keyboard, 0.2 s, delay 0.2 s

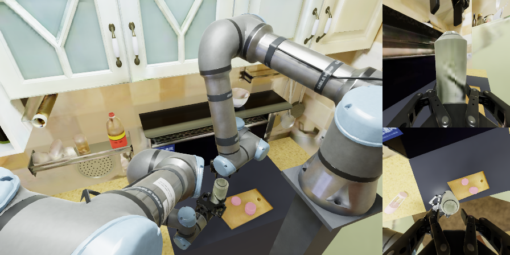R 150 840 726, -7 100 1, 100 7 6, 61. L 146 1001 731, 61 4 79, 79 6 -61, 71. Camera 1203, 0 61 80, 100 0 0

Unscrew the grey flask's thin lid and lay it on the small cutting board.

R> f1 L> x40
